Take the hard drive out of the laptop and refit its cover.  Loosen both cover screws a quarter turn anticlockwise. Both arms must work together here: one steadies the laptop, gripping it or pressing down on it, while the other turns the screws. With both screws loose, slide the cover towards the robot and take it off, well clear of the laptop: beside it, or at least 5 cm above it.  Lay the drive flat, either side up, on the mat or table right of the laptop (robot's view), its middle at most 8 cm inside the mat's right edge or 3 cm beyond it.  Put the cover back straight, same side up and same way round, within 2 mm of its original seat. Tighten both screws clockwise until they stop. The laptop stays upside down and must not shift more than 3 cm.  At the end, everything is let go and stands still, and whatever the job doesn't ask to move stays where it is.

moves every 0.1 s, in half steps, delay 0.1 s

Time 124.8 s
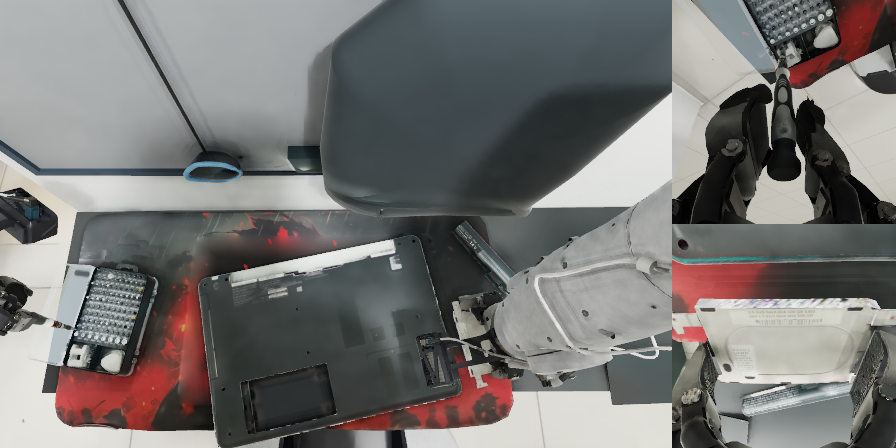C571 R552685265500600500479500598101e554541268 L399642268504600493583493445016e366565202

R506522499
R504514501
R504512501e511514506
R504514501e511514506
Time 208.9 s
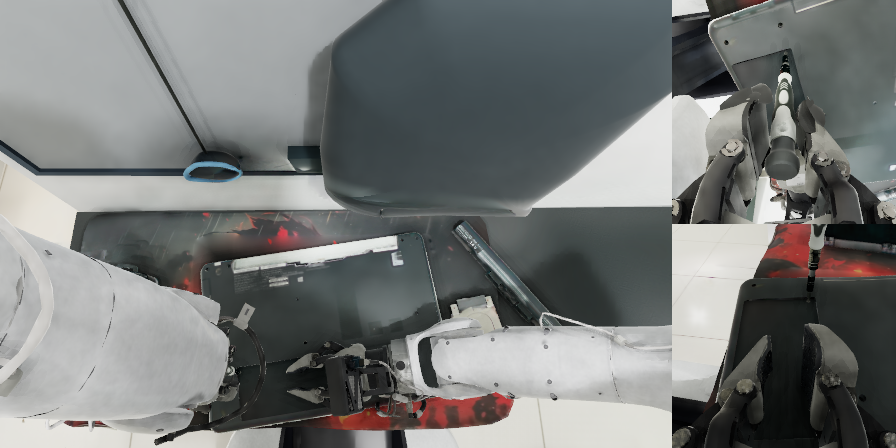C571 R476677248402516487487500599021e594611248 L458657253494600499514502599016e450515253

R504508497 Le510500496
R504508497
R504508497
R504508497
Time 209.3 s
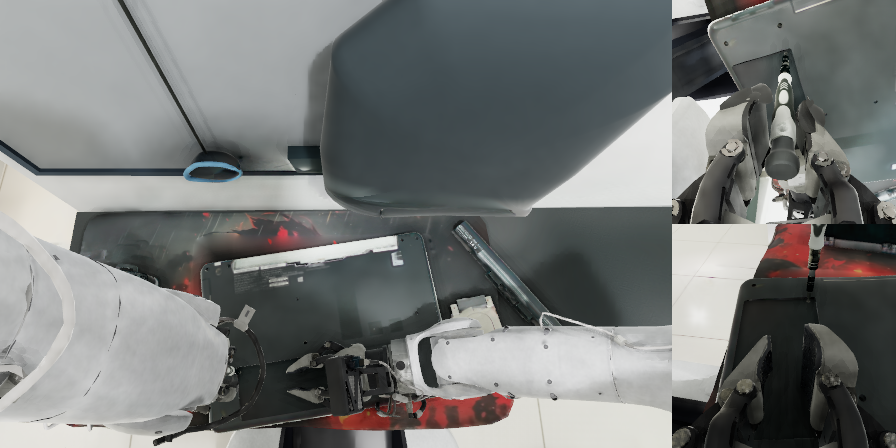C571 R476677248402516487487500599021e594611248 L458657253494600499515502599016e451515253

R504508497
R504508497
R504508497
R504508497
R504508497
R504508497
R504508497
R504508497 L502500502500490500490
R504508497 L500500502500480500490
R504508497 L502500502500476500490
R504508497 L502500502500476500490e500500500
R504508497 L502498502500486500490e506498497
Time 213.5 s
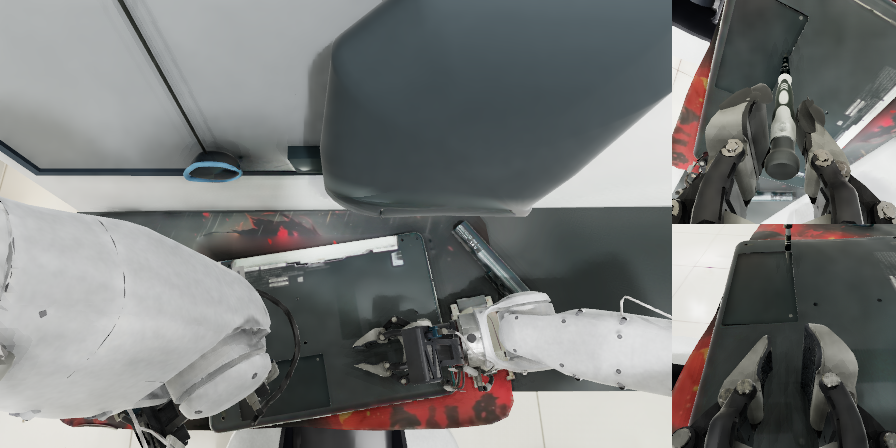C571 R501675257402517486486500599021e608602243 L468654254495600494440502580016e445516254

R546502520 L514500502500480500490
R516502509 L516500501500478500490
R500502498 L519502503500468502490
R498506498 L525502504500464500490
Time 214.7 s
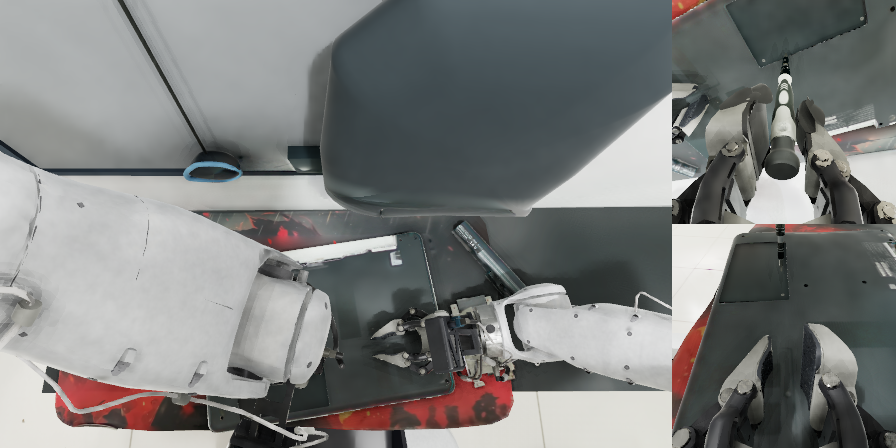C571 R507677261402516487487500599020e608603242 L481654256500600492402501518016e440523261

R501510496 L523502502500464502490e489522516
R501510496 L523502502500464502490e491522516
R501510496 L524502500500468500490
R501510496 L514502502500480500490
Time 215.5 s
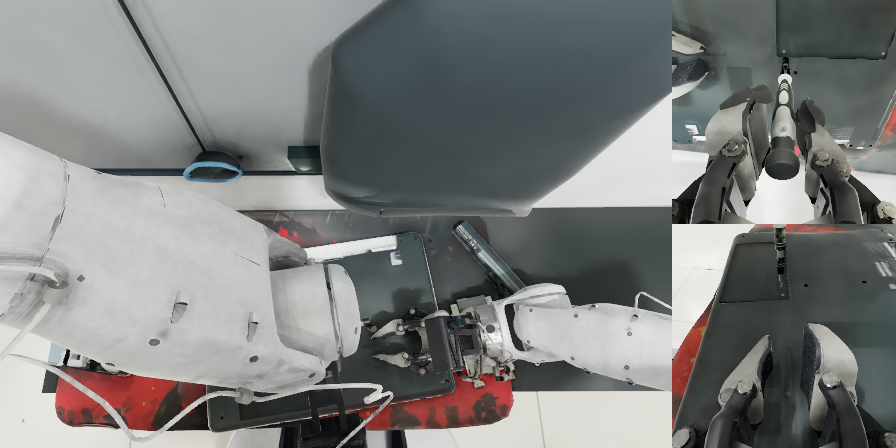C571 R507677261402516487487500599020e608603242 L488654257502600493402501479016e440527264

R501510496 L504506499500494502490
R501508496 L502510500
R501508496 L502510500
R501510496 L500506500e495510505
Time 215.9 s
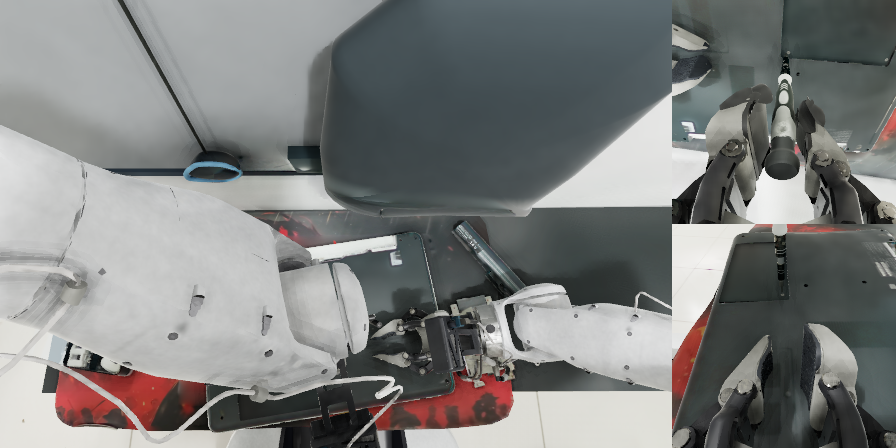C571 R507677261402516487487500599020e608603242 L488655257502600493403500476016e441528264

R501510496 Le493508505
R501510496
R501510496
R501508496
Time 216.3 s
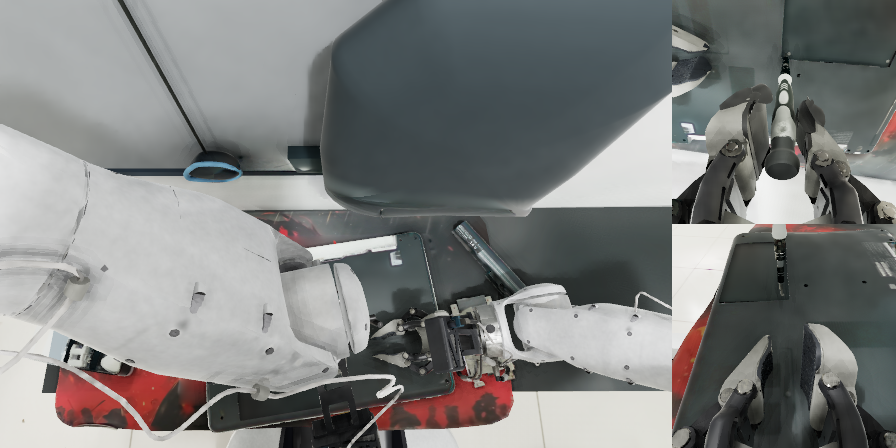C571 R507677261402516487487500599020e608603242 L488655257502600493403500477016e440529265

R501508496
R501510496
R501510496
R501510496
R501508496
R501508496
R501510496
R501510496
R501510496 L496502499
R501508496 L494504499
R501508496 L494504499
R501510496 L497502496
R501510496
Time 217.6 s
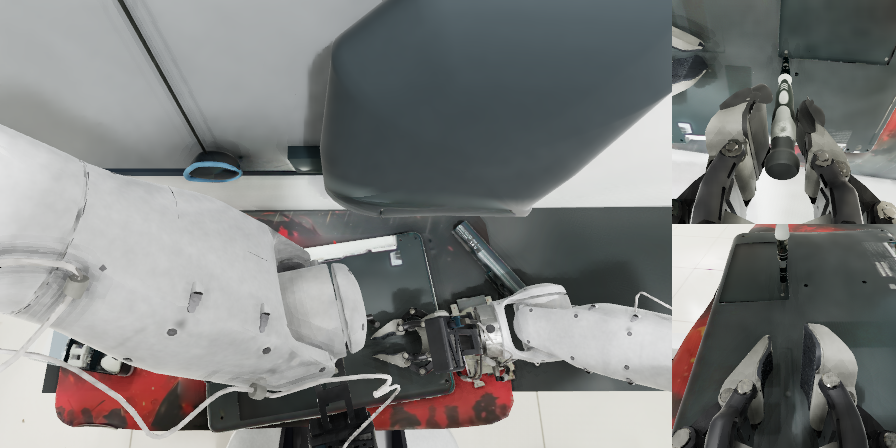C571 R507677261402516487487500599020e608603241 L488656257501600493403500477016e440530265

R501510496
R501508496
R501508496
R501510496
R501510496
R501508496
R501508496
R501510496
R501510496
R501510496
R501508496 L500500502
R501508496 L498500502
R501510496 L498502502
R501510496 L500502502
R501510496 L502504502
R501508496 L502504502
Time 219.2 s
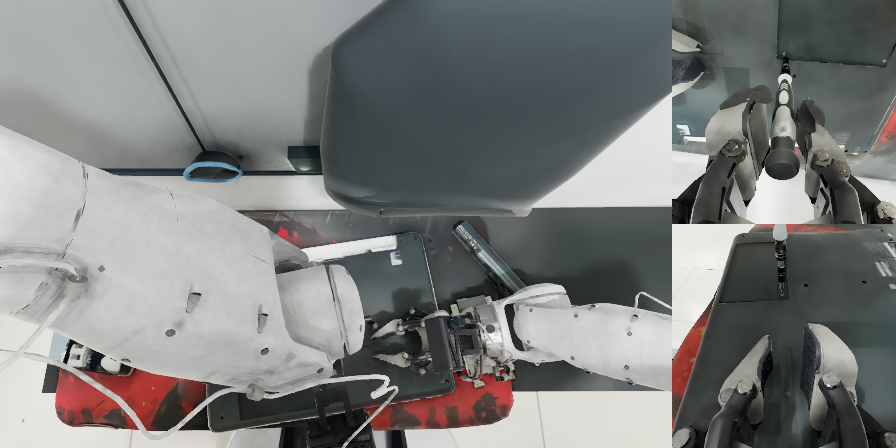C571 R507677261402516487487500599020e608603241 L487656257501600493403500476016e440530265

R501508496 L500504502500504500490
R501510496 L500502502500510500490
R501510496 L500502502500496500490
R501508496 L500502502500478500490
R501508496 L500502502500490500490
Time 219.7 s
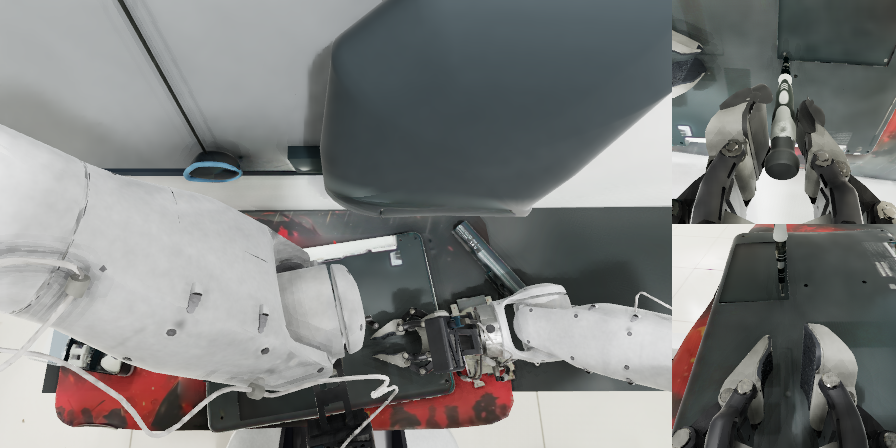C571 R507677261402516487487500599020e608603241 L488656257502600493403500475016e440530265

R501510496 L500504500500508500490
R501510496 L500502500500508500490
R501508496 Le493508505
R501508496 Le492508503
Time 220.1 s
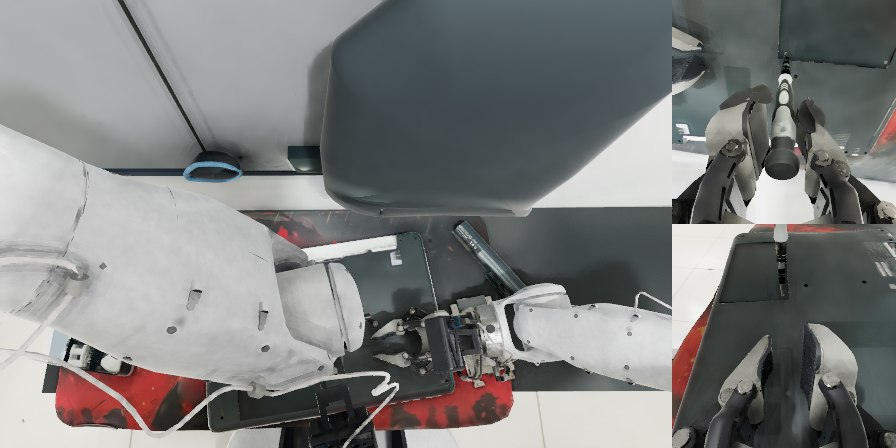C571 R507677261402516487487500599020e608603241 L488656257502600493403500475016e440530265

R501510496
R501510496
R501508496
R501508496
R501510496
R501510496
R501508496
R501508496
R501510496
R501510496
R501508496 L500502500500494500490
R501508496 L502502502500488500490
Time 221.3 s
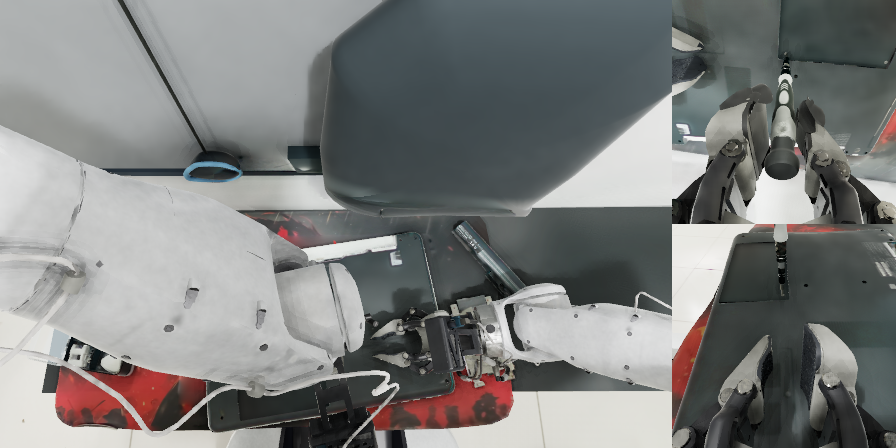C571 R507677261402516487487500599020e608603241 L488656257502600493403500474016e439531266

R501510496 L502502502500504500490
R501510496 L502502500500522500490
R501508496 L502502500500506500490
R501508496 L502502502500484500490
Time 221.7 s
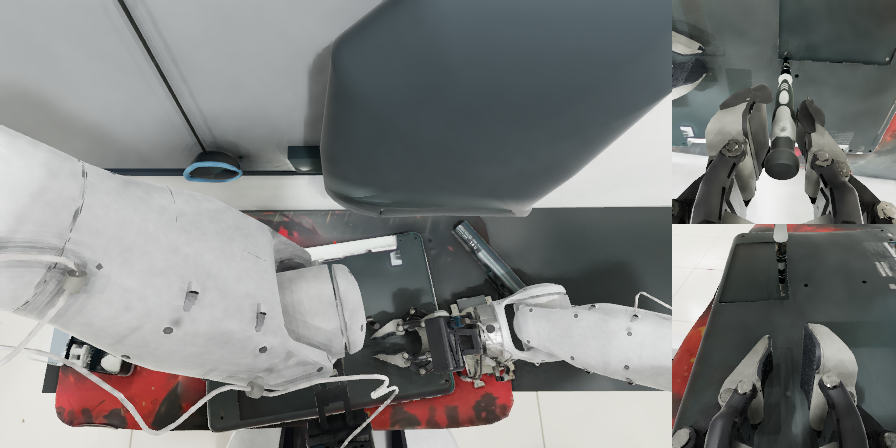C571 R507677261402516487487500599020e608603241 L488656257501600493403500478016e439531266

R501510496 L502502502500492500490
R501510496 L500502500500506500490
R501508496 Le490508504
R501508496 Le490508504
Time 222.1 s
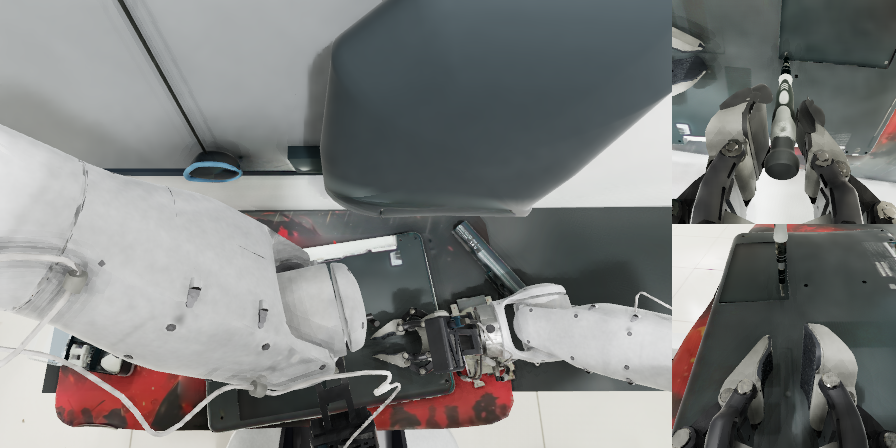C571 R507677261402516487487500599020e608603241 L488656257502600493403500476016e439531266

R501510496
R501510496
R501508496
R501508496
R501510496
R501510496
R501508496
R501508496
R501510496
R501510496
R501508496
R501508496 L500502500500494500490
R501510496 L502502502500488500490
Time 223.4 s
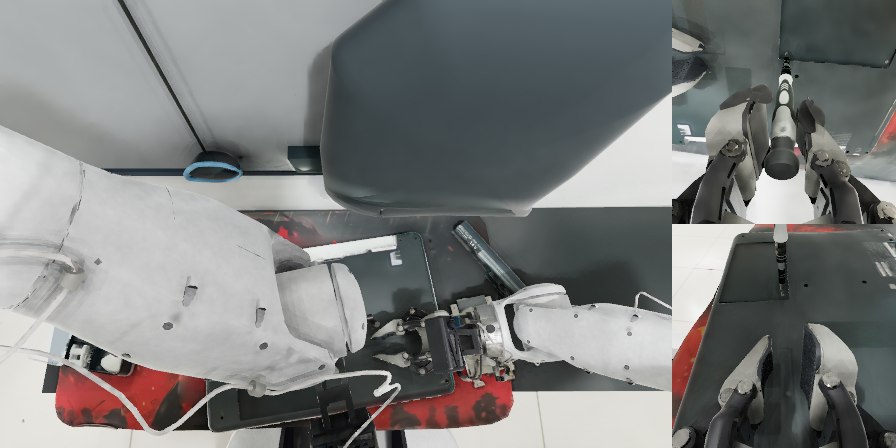C571 R507677261402516487487500599020e608603241 L488656257502600493403500475016e438532266

R501510496 L502502502500504500490
R501508496 L502502500500522500490
R501508496 L502502500500506500490
R501510496 L502502502500484500490
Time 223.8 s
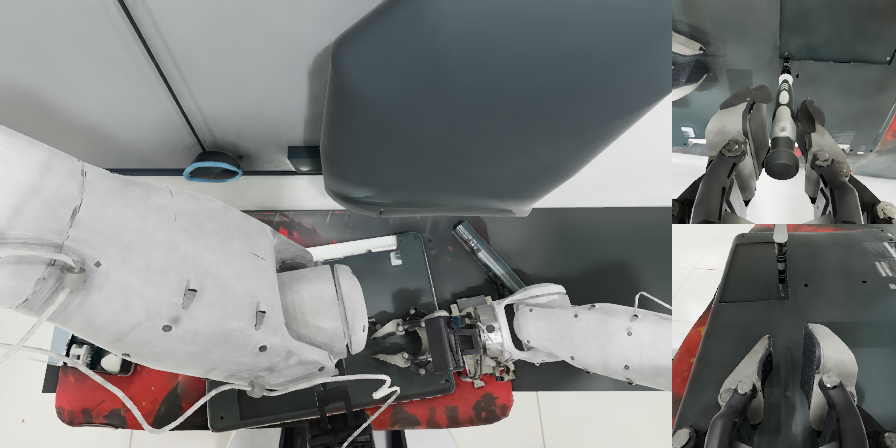C571 R507677261402516487487500599020e608603241 L488656257501600493402500479016e438532266

R501510496 L500502502500490498490
R501508496 L500502500500504498490
R501508496
R501510496
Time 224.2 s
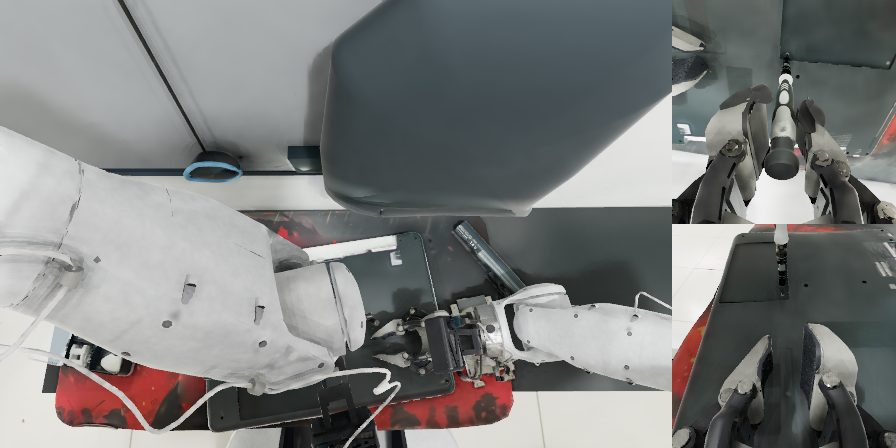C571 R507677261402516487487500599020e608603241 L488657257502600493403500476016e438532266

R501510496
R501508496
R501508496
R501510496
R501510496
R501508496
R501508496
R501510496
R501510496
R501508496
R501508496
R501510496 L500500500500516500490
R501510496 L498502500500532500490
R501508496 L500502500500536500490
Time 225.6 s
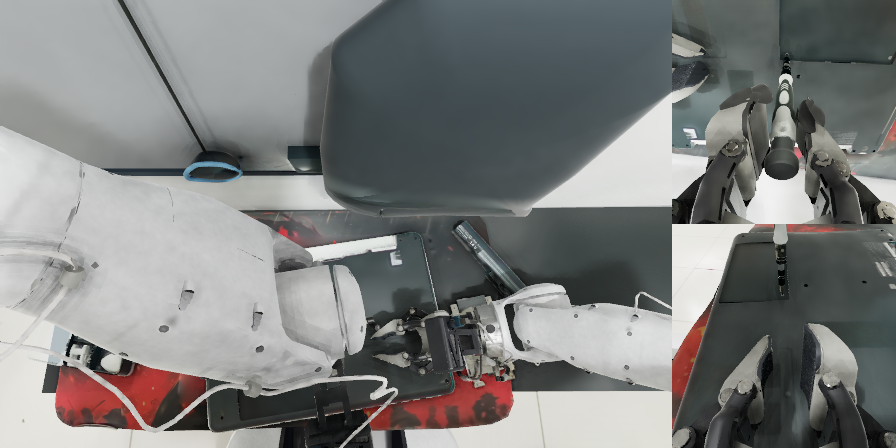C571 R507677261402516487487500599020e608603241 L488657257502600492401500484016e438532266

R501508496 L500502500500536500490
R501510496 L500502500500538500490
R501510496 L498502500500538500490
R501508496 L498500500502538500490e525484492
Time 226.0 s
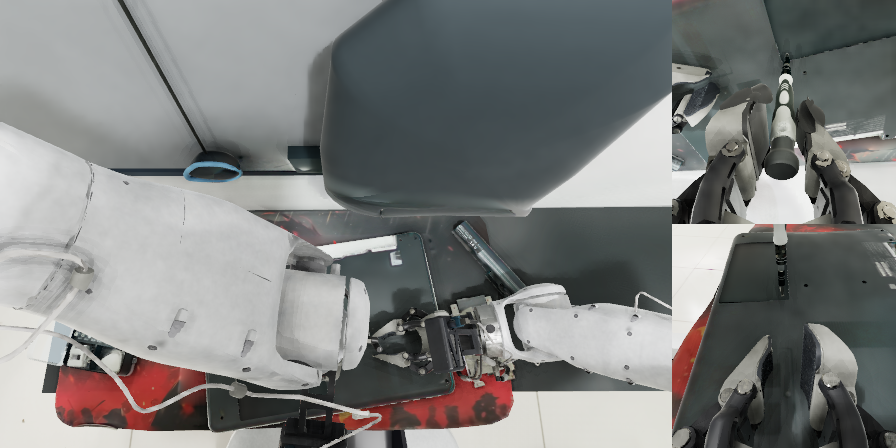C571 R507677261402516487487500599020e608603241 L488657257499600492401500516016e440532266

R501508496 L498500500502538500490e527482489
R501510496 L498500500500538502490
R501510496 L498500500500536500490
R501508496 L498502502500536500490
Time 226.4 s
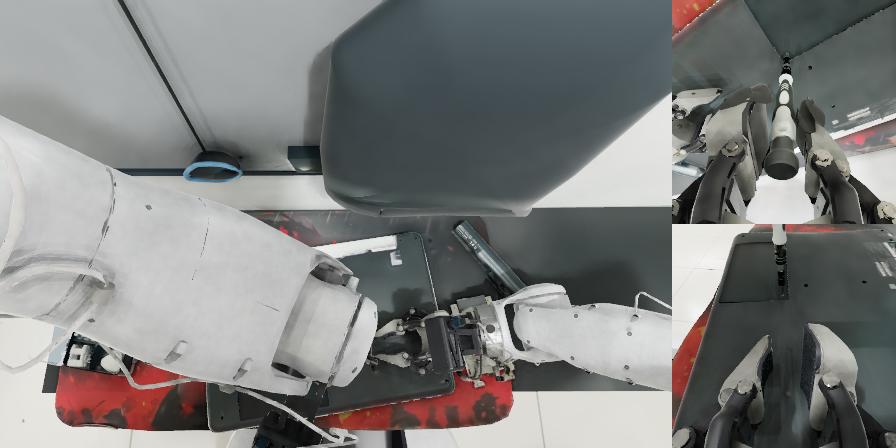C571 R507677261402516487487500599020e608603241 L488657256497600493408500539016e444530265

R501508496 L498502500500538500490
R501510496 L498500502500538500490
R501510496 L498500502500538500490
R501508496 L498500502502538500490
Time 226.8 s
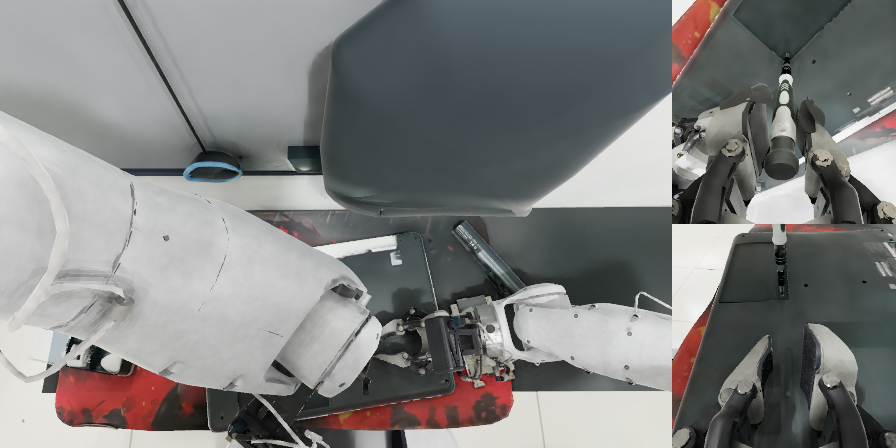C571 R507677261402516487487500599020e608603241 L488657256495600494425501566016e448527262

R501508496 L498500502502538500490
R501510496 L496500501500538500490e508496497
R501510496 L496500501500538500490e504500499
R501508496 L498502500500538500490
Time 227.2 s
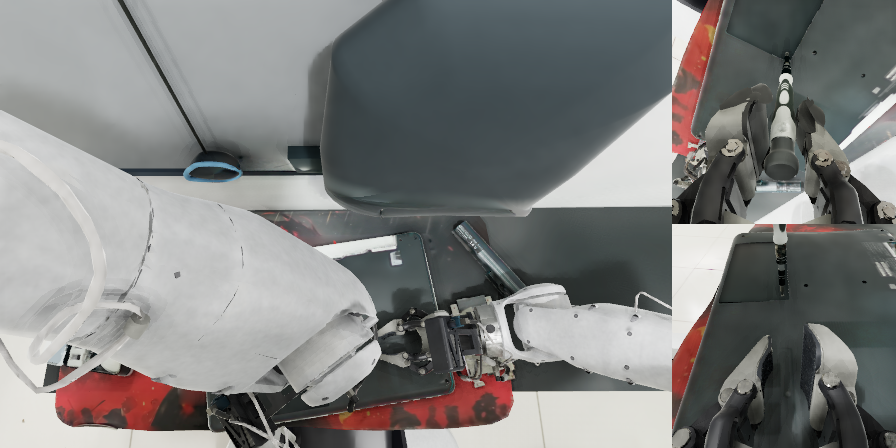C571 R507677261402516487487500599020e608603241 L487657257494600496446500584016e451525261

R501508496 L498502500500538502490
R501510496 L496500501500538502490
R501510496 L496500501500538500490e502498498
R501508496 L496500501500538500490e496502503
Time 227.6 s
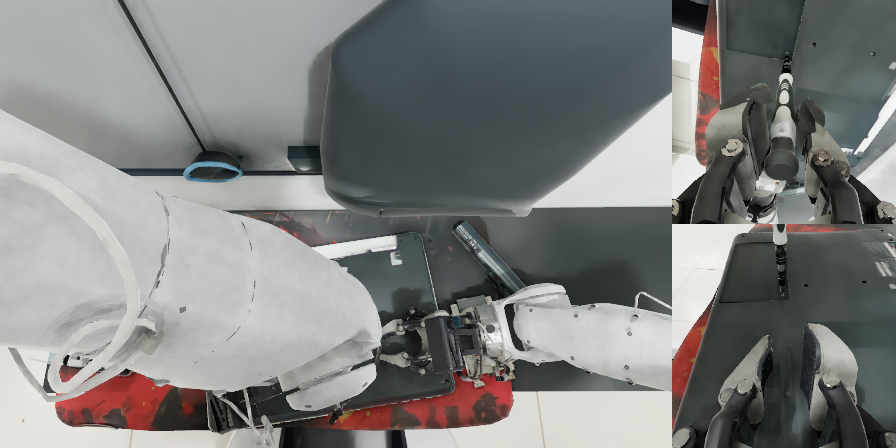C571 R507677261402516487487500599020e608603241 L487657257493600498469500595016e453524260

R501508496 L496500501500536500490
R501510496 L496500501500536500490
R501510496 L496500503500538500490
R501508496 L496502503500532502490
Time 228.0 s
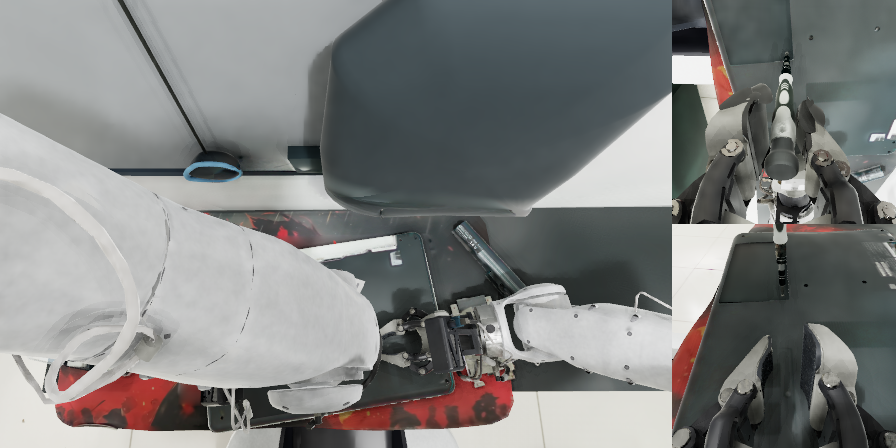C571 R507677261402516487487500599020e608603241 L487657257493600500499500600016e453524259

R501508496 L498502502500524502490e493506505
R501510496 L496500503500520500490e489506508
R501510496 L498500500500518500490
R501508496 L498500500500512500490
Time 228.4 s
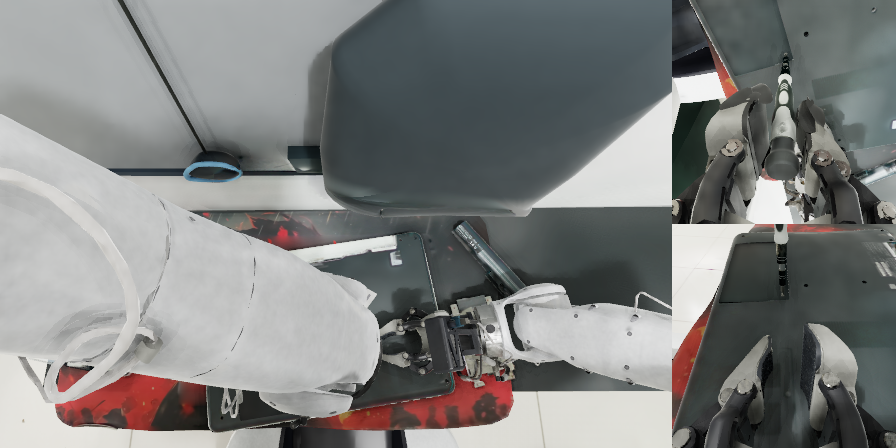C571 R507677261402516487487500599020e608603241 L487657257493600501515500599016e454524259

R501508496
R501510496
R501510496
R501508496
R501508496
R501510496
R501510496
R501508496
R501508496
R501510496
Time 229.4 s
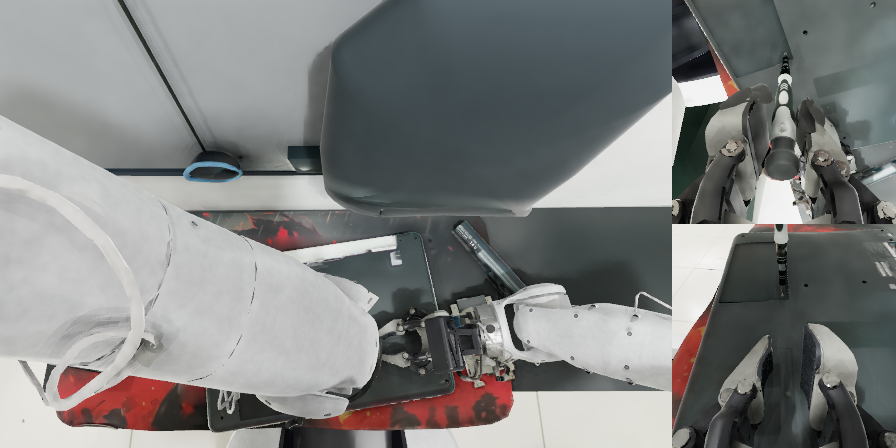C571 R507677261402516487487500599020e608603241 L487657257493600501517500598016e454524259

R501510496
R501508496
R501508496 L500502500500508500490
R501510496 L500502500500516500490
R501510496 L500500500500518500490
R501508496 L500500500500518500490
R501508496 L500500500500510500490
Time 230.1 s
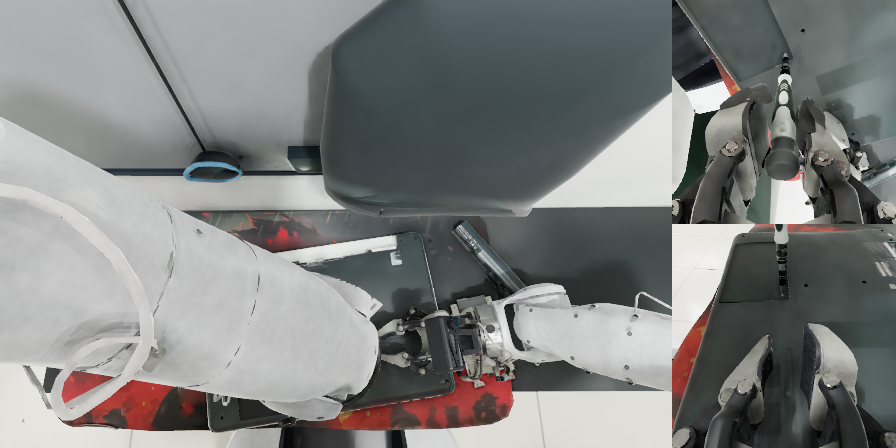C571 R507677261402516487487500599020e608603241 L487657257493600502529500596016e455523258

R501510496
R501510496 Le509496494
R501508496 Le507496495
R501508496
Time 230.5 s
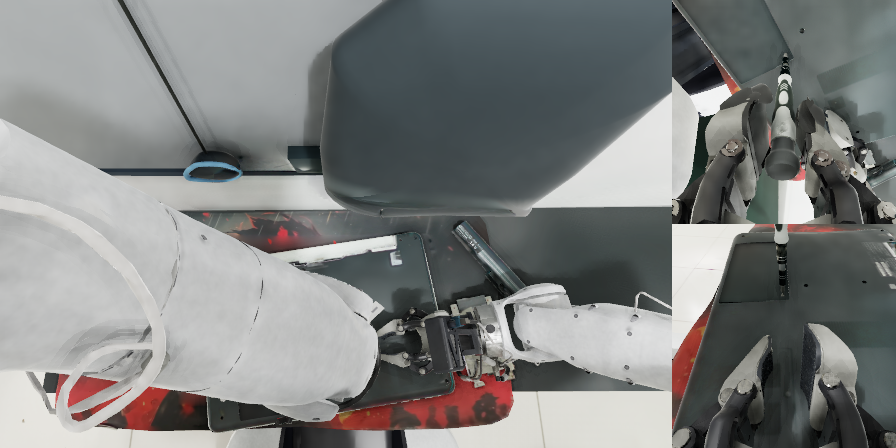C571 R507677261402516487487500599020e608603241 L487657257493600502531500595016e456523258

R501510496
R501510496
R501508496
R501508496
R501510496
R501510496
R501508496
R501508496
R501510496 L500500498500488500490
R501510496 L500500498500476500490
R501508496 L500500498500472500490
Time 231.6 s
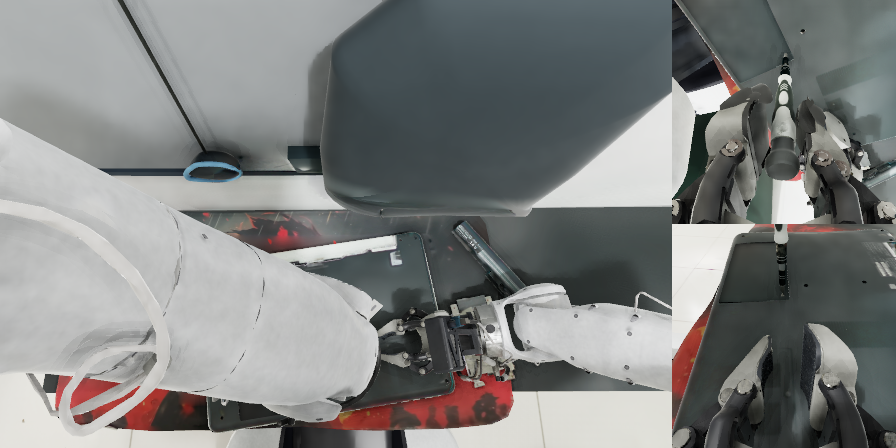C571 R507677261402516487487500599020e608603241 L487657257493600502525500597016e456523258

R501508496 L500500498500470500490
R501510496 L502500498500470500490
R501510496 L502500500500470500490
R501508496 L502498500498482500490e476512514
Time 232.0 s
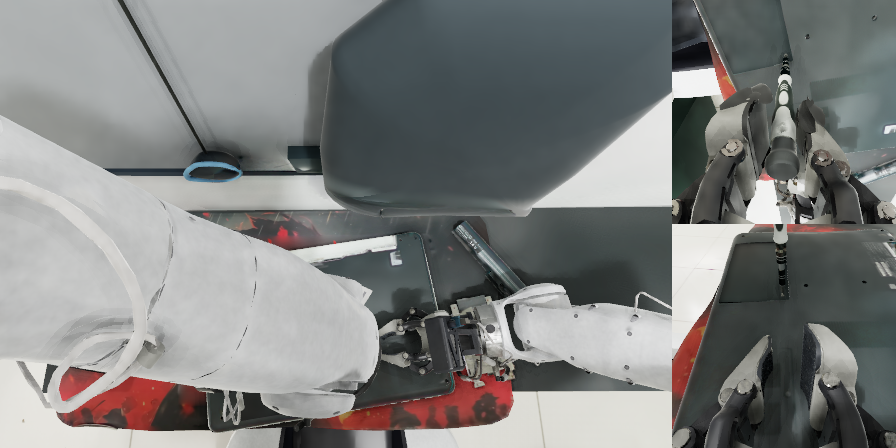C571 R507677261402516487487500599020e608603241 L487657257492600500500500600016e453524259

R501508496 Le478510512
R501510496 L502492500
R501510496 L502486500
R501508496 L502488502
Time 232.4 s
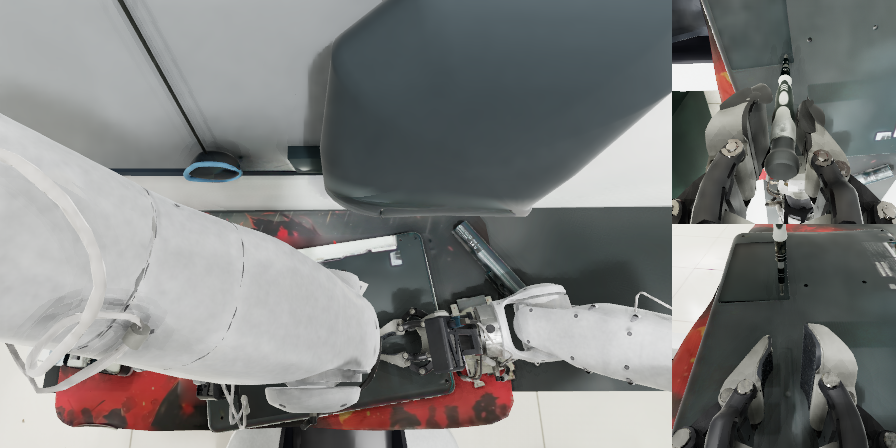C571 R507677261402516487487500599020e608603241 L487656257492600499498501600016e451525261

R501508496 L502494502
R501510496 L502498502
R501510496 L502498502
R501508496 L502498502
R501508496 L502498502
R501510496
R501510496
R501508496
R501508496
R501510496
R501510496
R501508496
R505504495500500498505 L500482500500486500490
R510500496500500498505 L498464500500470500490
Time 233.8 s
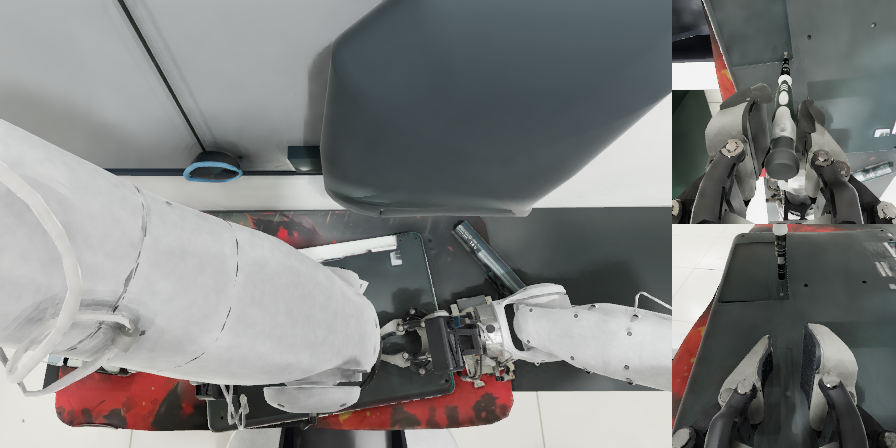C571 R507677261402516487487500599021e609603241 L487655257492600499496501600016e449524260

R511496496500500498509 L491470506502462500490
R510492498500498498507 L485484509500462500490
R508488499500498500510 L481492507498462502490
R506484501500500502506 L477496510498460502490
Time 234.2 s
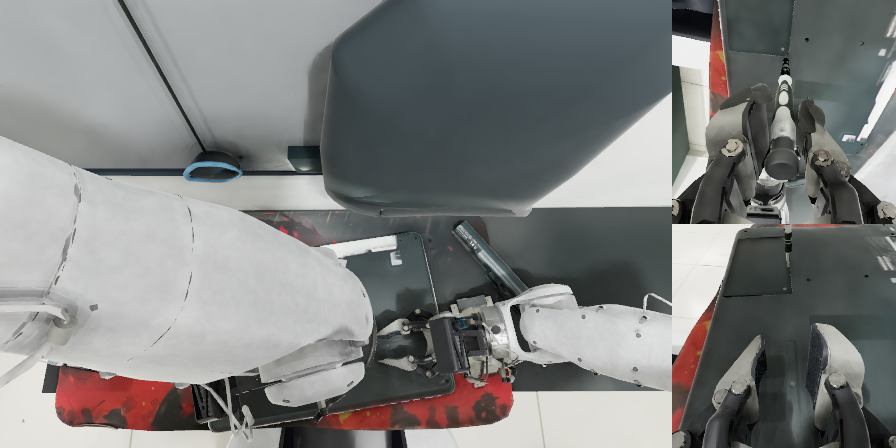C571 R509677260402518487487500599031e610602241 L485650258493600497470501596016e444522259

R506484499500500502509 L477498510496462503490
R506484499500500502507 L477498510496462501490
R500484500500500502508 L479498510498460502490
R496482501 L479498510498460502490
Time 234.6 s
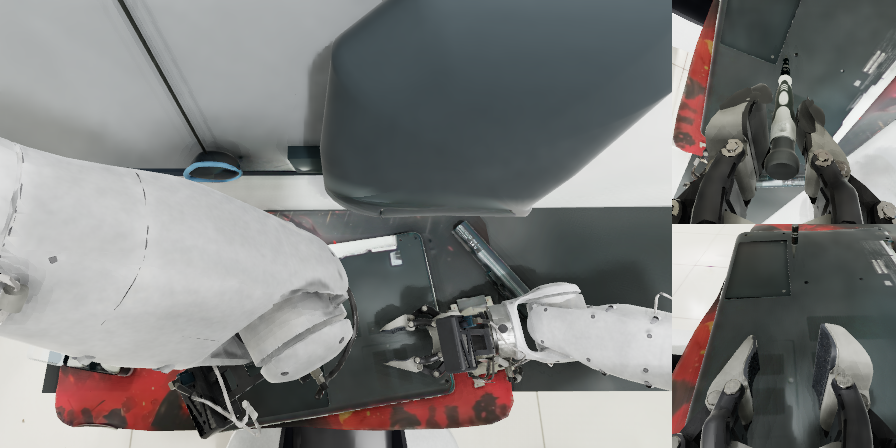C571 R511675261402517488487500599042e612600240 L481649260493600493445502584016e438522260

R486480502 L479498510498462502490
R481478505 L478498512498460500490
R477476506500500500500 L477500510496460501490e456516506
R475476506 L477500510496460503490e456516506
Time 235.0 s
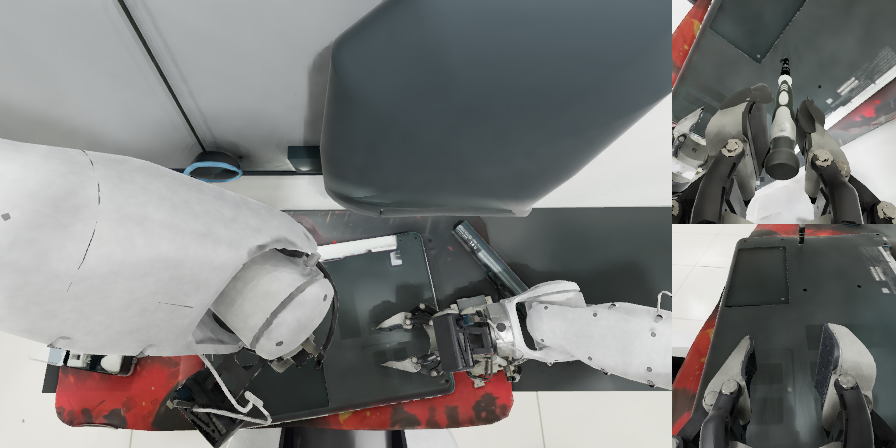C571 R509672261402518488488500599045e612599240 L477648262495599490424503565016e431523261

R475474506 L479498508496460503490
R477476506 L479498510498462502490
R475476506 L479498510498462502490
R475476506 L479498510498460500490
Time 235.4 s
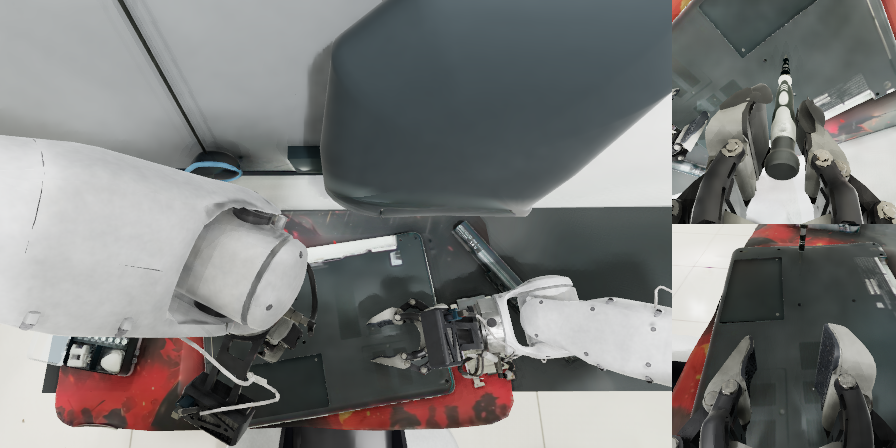C571 R505669262403519488488500599045e612598241 L473647263497599487409502542016e423526261

R474476504 L477498510496460501490
R474476504500500500500 L477500508496460503490
R474476504 L477500510498460502490
R475474506e500504498 L477498510496462503490
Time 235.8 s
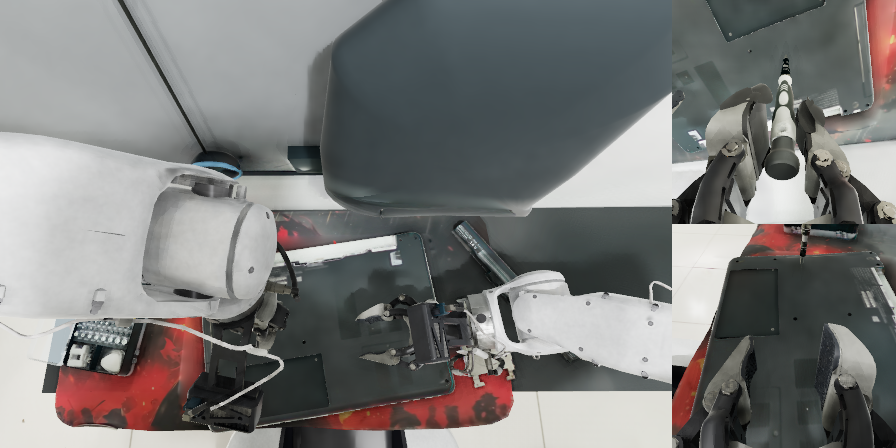C571 R500666263403520488488501599045e611598242 L469646266501599485401502511016e416527259

R477476506e500506498 L479498508496462501490e486492488
R476476504 L481500507496462501490e492486487
R476476502 L479500508496462501490
R474476502 L483500507496462499490
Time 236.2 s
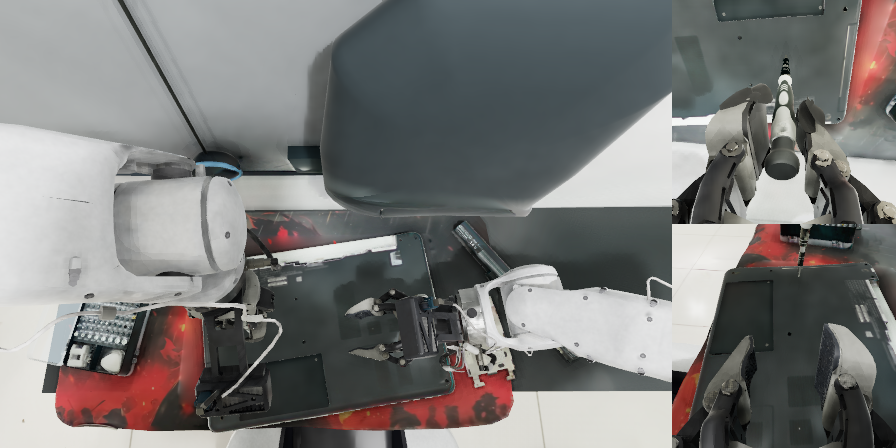C571 R497663264403520488488501599045e611598242 L466646267505598483401502487016e412527258

R475476506502500502500 L487502504495462495490
R475476506 L490504500493464493490e484494489
R474474504500500502505 L491506495490464492490e486494488
R474476504500500502505 L492504499490464492490
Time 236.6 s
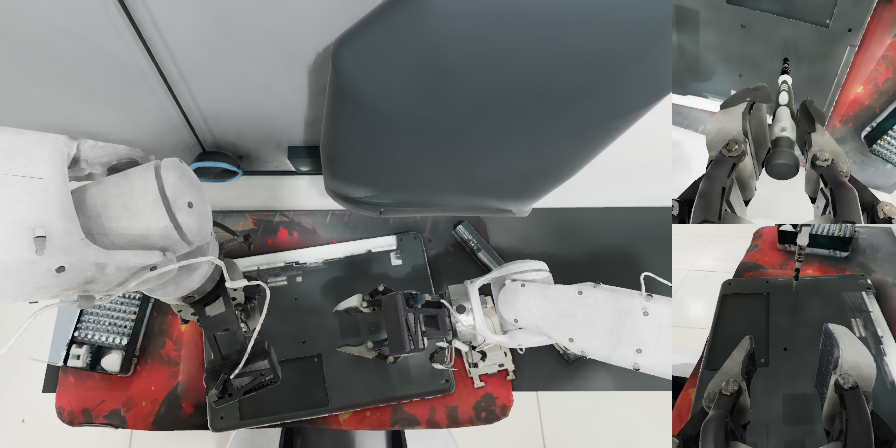C571 R493660265403521489489501599045e610598243 L464646267514597481408505461016e406528255

R474480502 L495506497490464488490
R474482502 L499508496492466487490
R473486499 L499508492490466488490
R473488499 L500508488489466486490
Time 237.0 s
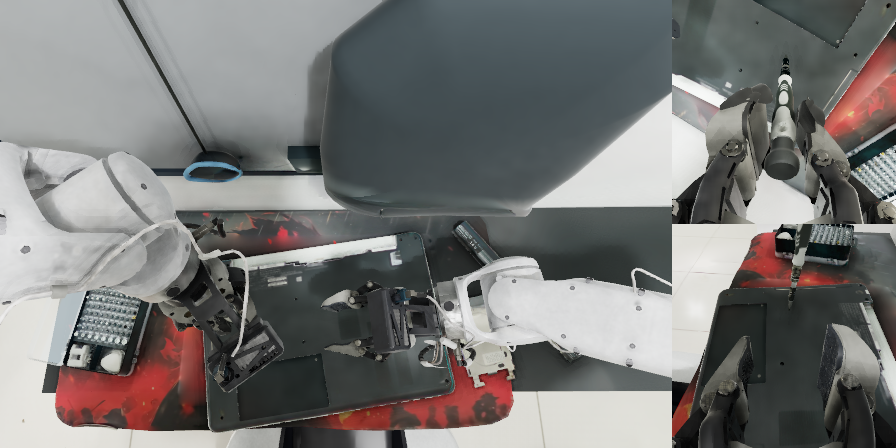C571 R488658266403521489489500599049e608598245 L464647267529594480424510436016e399530252

R475490496 L500508490489464486490
R475492496 L500508488487464486490
R473494495 L500508490487466486490
R473494495 L500510490489466486490
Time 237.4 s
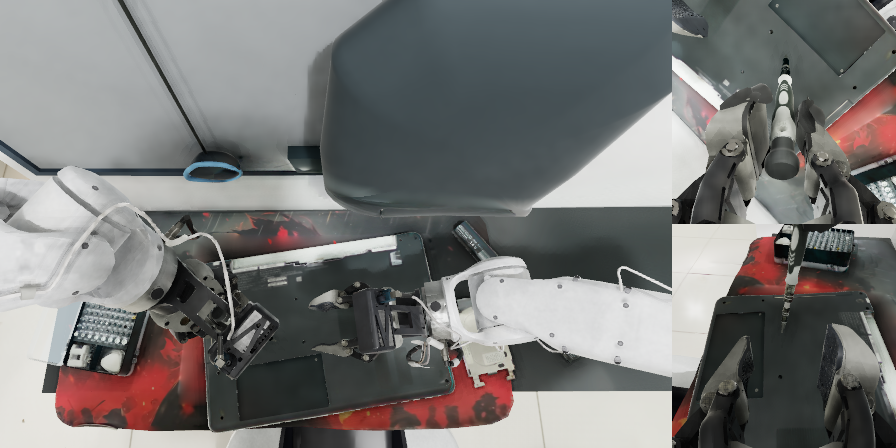C571 R484657266403521489489500599049e607599246 L464648266542589483441512420016e392534248

R475494496 L500510490489464486490e454534469
R475494498e490516500 L500508486487464486490e454536467
R484494499e495512497 L502508487487466486490
R491494497 L502508489489466486490
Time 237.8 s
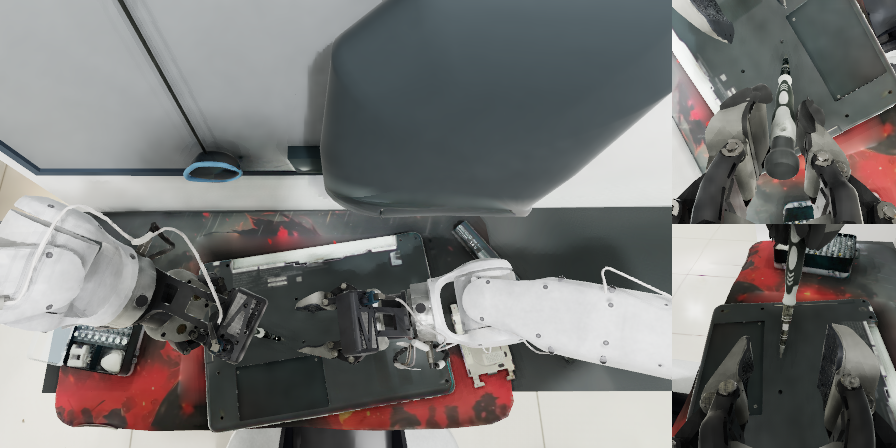C571 R480657265403520489489500599049e604601247 L464649265556582490467511406016e383540242

R496494499 L502508489489464486490
R496494499 L502508487487464484490
R496494499 L502508487487466484490
R498496498 L502508487489466486490e466540457
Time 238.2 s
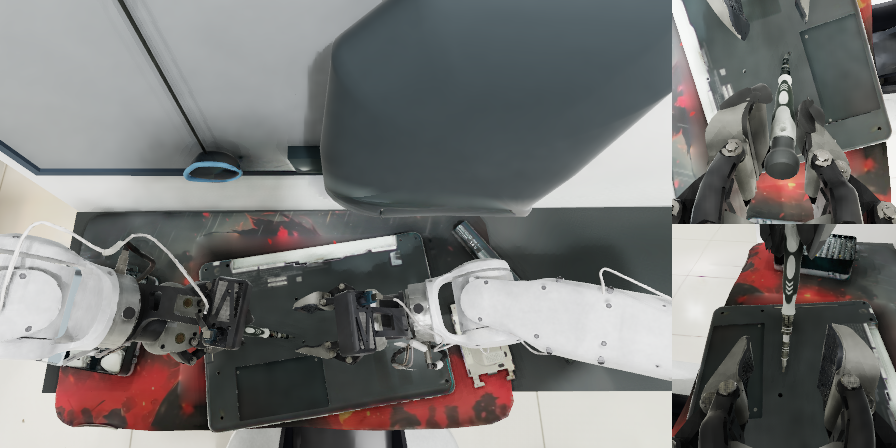C571 R480657265403520489489500599049e604602247 L465651265566575500493507400016e377546236

L510506488490472488490e476534468
L519504491492478489490
L528502497495488495490
L532502495495494497490
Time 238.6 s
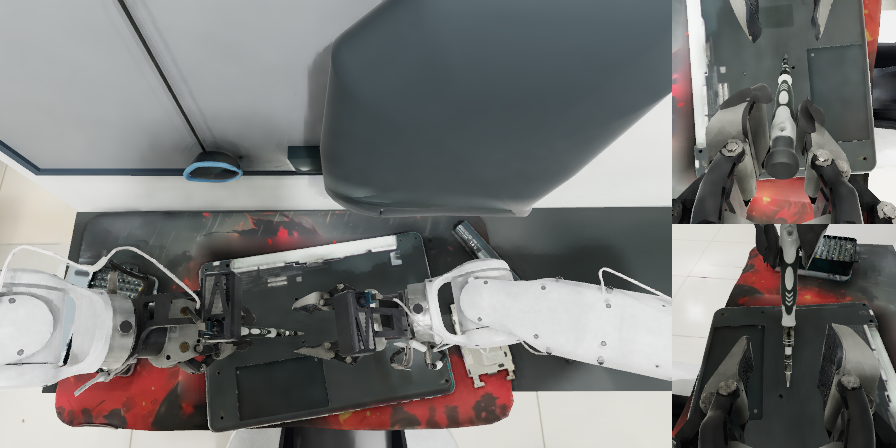C571 R479657265403520489489500599049e604602247 L467651264570571508509502400016e374551232

L530502495
L523502494
L520500497
L518500497
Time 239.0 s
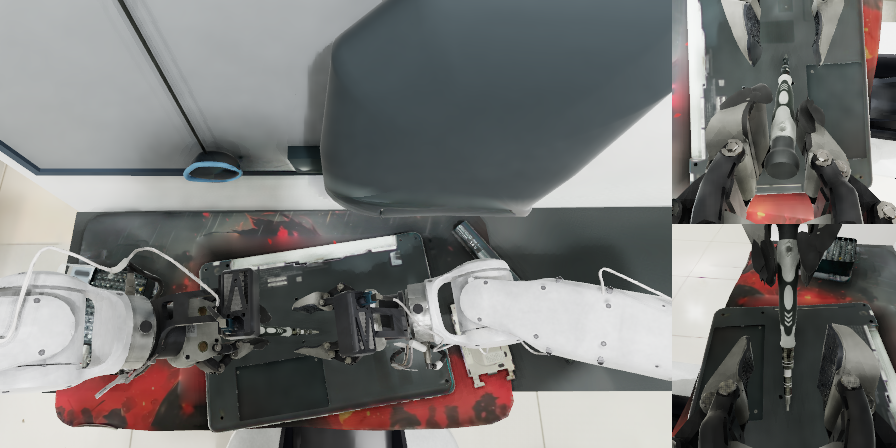C571 R479657265403520489489500599049e604602247 L472651264570571509511501401016e376551237

L515502495
L513502496
L513502496
L514500498e503508508
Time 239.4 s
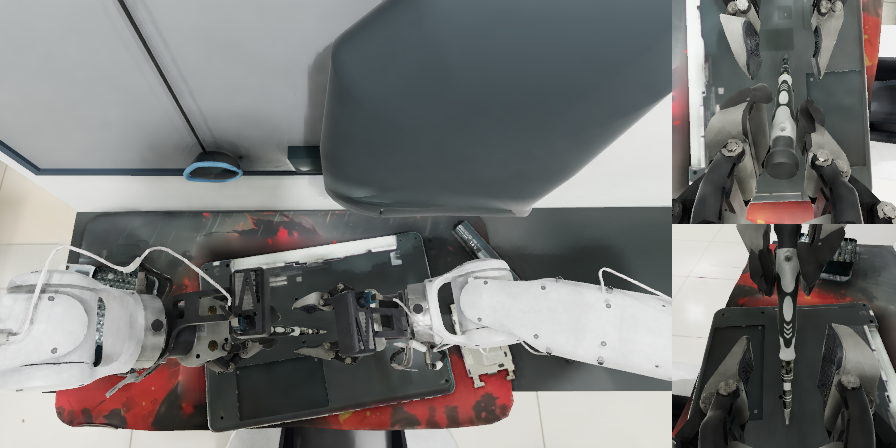C571 R479657265403520489489500599049e604602247 L475652265570571509511501401016e378551239

L510500496e501508504
R500500500500500498460 L505500495
R500500500500500498460 L503502495
R500500502500500500463 L503502495
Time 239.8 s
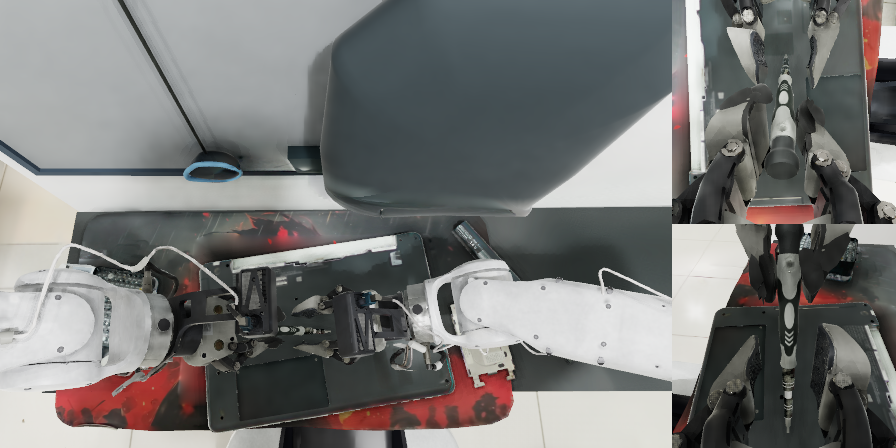C571 R479657264403520488488500599018e604602247 L476652265570571508511501401016e378552240

R500500502500500500482 L501500496
R500500502500500500489
R500500502500500500489
R500500502500500500489
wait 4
L500500498500500500530
L500500498500500500530
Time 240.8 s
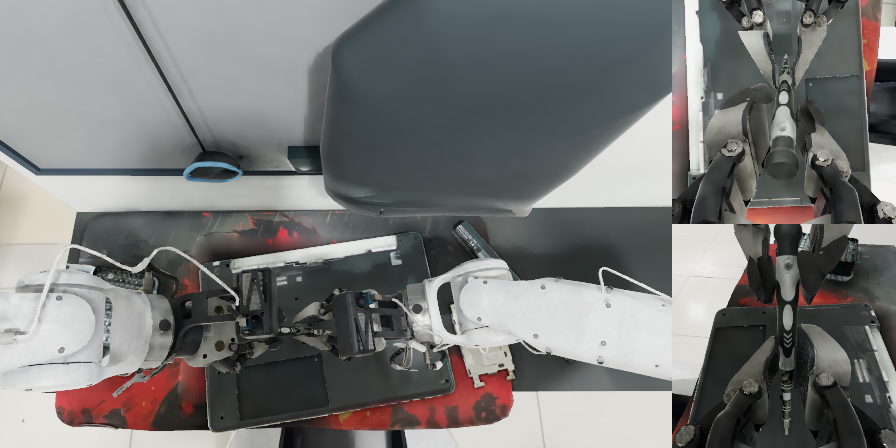C571 R479657265403520488488500599012e604602247 L476652264570571508511501401018e378552240

L500500500500500500525
L499500504500498500507
L499500504
L501500504
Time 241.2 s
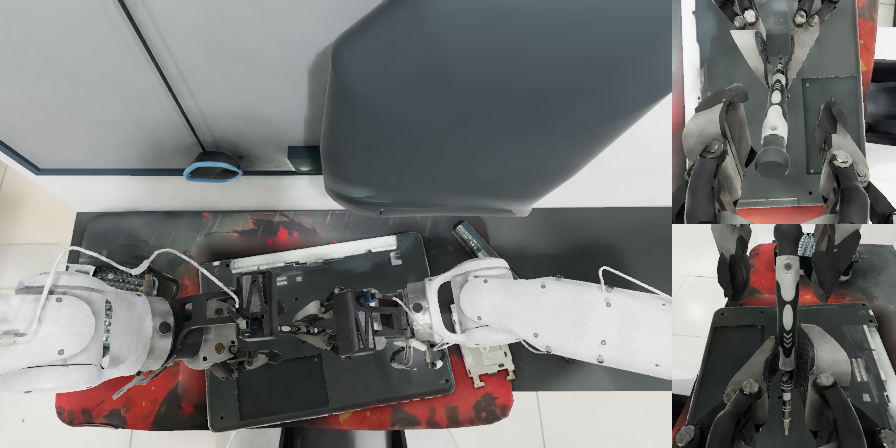C571 R479657265403520489488500599012e604602247 L476651264571570508511500401045e378552240

hold
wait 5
L487488498
L473476497
L469466497
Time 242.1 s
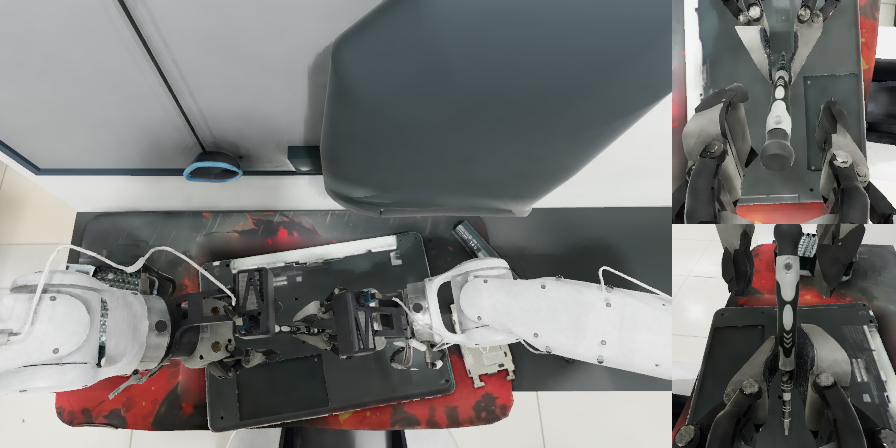C571 R479657265403520489488500599012e604602247 L474650264570571508511500401045e377552238

L471466499
R531502501497512494490 L477476506502500500508
R560504504494522489490 L482488511502500500508
R565508503494522489490 L486494511502500500505
